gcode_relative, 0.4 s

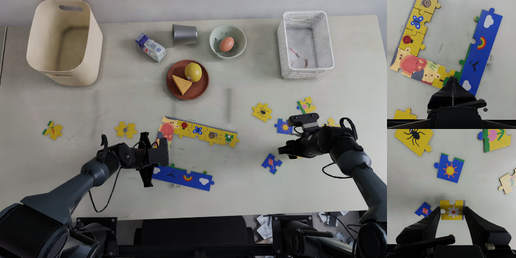R 254 -327 46, 1 -1 -100, 12 -99 1, 53. L 228 119 15, 5 -35 -94, -100 -9 -1, 0. Camera 156 7 834, 21 -1 -98, -1 -100 0

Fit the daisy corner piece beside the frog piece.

T1 G91 G1 X10.3 Y38.0 Z-0.2 A0.1 B0.0 C16.3 S50.6
T2 G91 G1 X0.4 Y0.4 Z0.0
